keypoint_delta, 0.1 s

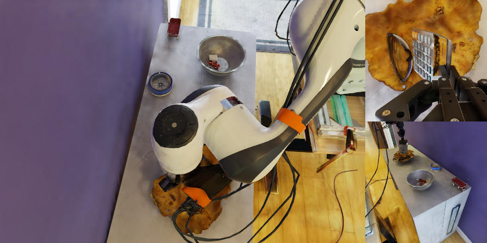R 6 699 187, 5 100 4, -76 6 -65, 9. Camera 899, 0 89 45, 100 0 0

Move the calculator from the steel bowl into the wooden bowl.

R500498495492501493505500504
